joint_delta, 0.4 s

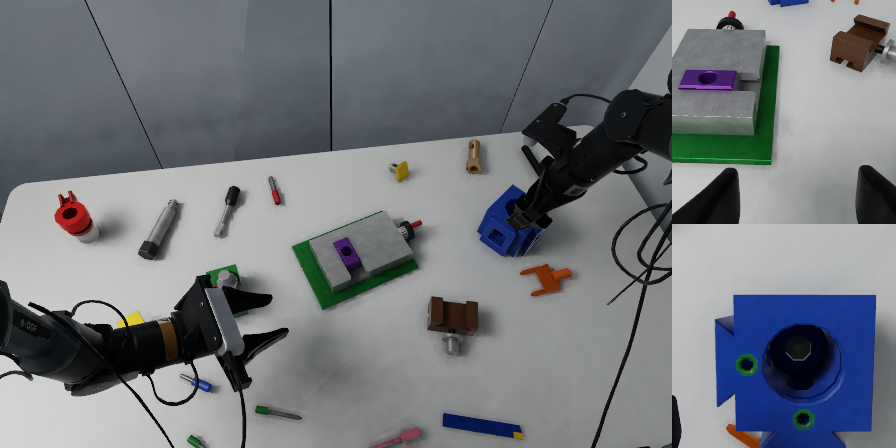R joints -6 109 -74 10 49 -50, 400 -323 115, 20 14 -97, 60 -80 1, 99. L joints -3 112 -27 71 -63 -9, 269 104 103, 29 -86 -42, -95 -32 2, 52. Camera 10 48 710, 55 -8 -83, -14 -99 0

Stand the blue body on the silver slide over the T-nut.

R496507495512496491501 L500500500500500500499
